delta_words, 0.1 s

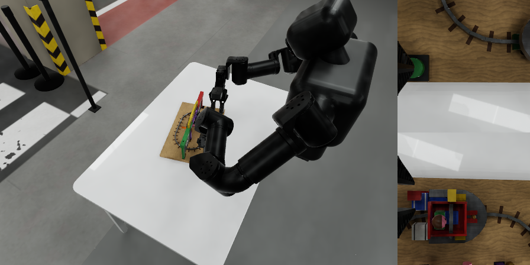R 102 986 926, -4 97 -26, -97 2 24, 26. L 52 1011 687, 5 99 16, 97 -1 -25, 0. Camera 1082, 0 78 63, 100 0 0

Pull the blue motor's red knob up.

R down 9 near 2 tipaway 0 open 1 L right 0 tipaway 0
